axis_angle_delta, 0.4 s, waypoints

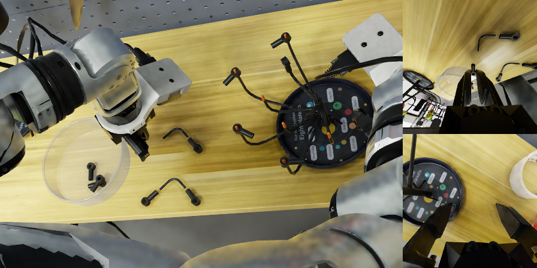R 332 -162 16, 42 24 -87, 59 -80 7, 82. L 264 158 38, 0 26 -97, -67 -72 -19, 9. Camera -15 -215 697, 37 37 -85, 15 -93 -33

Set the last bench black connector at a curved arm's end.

right position: -0.2 -0.2 -0.2; rotation: -0.57 0.66 -0.48 1.1; gripper: 8.2
left position: 0.0 -0.1 -0.1; rotation: 0.35 0.07 -0.93 0.9; gripper: 0.2
